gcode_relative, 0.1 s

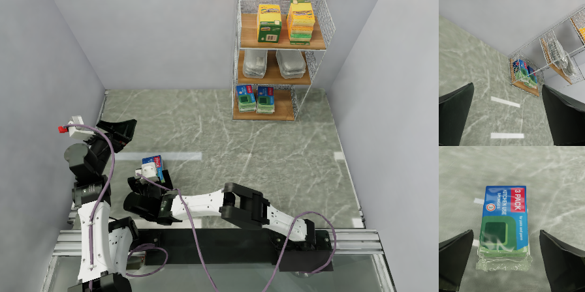R 217 241 100, 94 23 -25, 24 -97 0, 84. L 295 296 311, 99 -15 -2, -8 -67 73, 85. Camera -170 0 974, 51 -1 -86, 0 -100 1

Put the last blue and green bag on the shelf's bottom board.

T1 G91 G1 X-0.1 Y0.2 Z-4.1 A0.0 B0.0 C0.0 S84.6
